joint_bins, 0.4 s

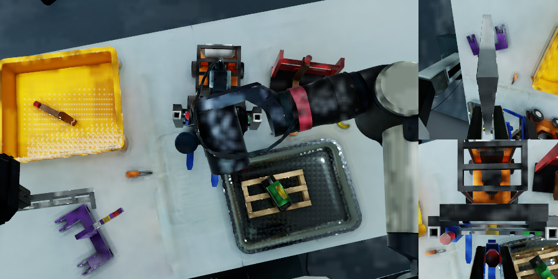R joints -102 -42 77 -109 -64 88 18, 371 -33 235, 33 -7 -94, -23 -97 -1, 16. L joints -75 105 -53 -102 118 94 -26, 267 365 325, -28 -18 -94, 96 4 -29, 10. Camera 172 24 992, 20 -4 -98, -19 -98 0

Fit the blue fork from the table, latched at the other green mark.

129 127 128 147 128 119 110 0 128 128 128 128 128 128 128 0
